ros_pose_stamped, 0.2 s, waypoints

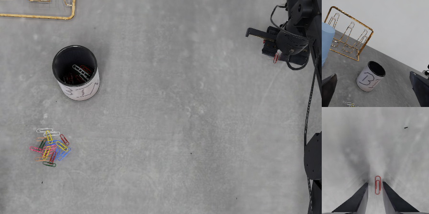R 510 -311 12, 6 -1 -100, -29 -96 -1, 17. L 220 254 220, 96 -25 -10, -15 -81 56, 88. Camera 154 -3 868, 27 -6 -96, 0 -100 6
right_pose: {position: {x: 0.5100, y: -0.3107, z: 0.0121}, orientation: {x: 0.989, y: -0.145, z: 0.032, w: 0.002}}
right_gripper: {position: 0.0172}
left_pose: {position: {x: 0.2200, y: 0.2544, z: 0.2201}, orientation: {x: 0.730, y: 0.128, z: 0.611, w: 0.278}}
left_gripper: {position: 0.0878}

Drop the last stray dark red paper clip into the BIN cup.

right_pose: {position: {x: 0.5072, y: -0.3113, z: 0.0023}, orientation: {x: 0.989, y: -0.145, z: 0.023, w: 0.005}}
right_gripper: {position: 0.0000}
left_pose: {position: {x: 0.2201, y: 0.2544, z: 0.2201}, orientation: {x: 0.730, y: 0.128, z: 0.611, w: 0.278}}
